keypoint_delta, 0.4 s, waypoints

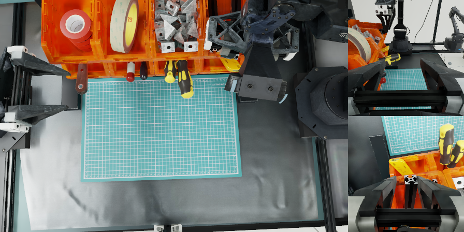R 121 526 215, -7 100 1, -99 -7 12, 30. L -212 498 139, 100 -1 0, 0 -2 -100, 56. Camera 810, -1 98 18, 100 1 0

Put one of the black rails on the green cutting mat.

R487508515516497498525505495 L500500500
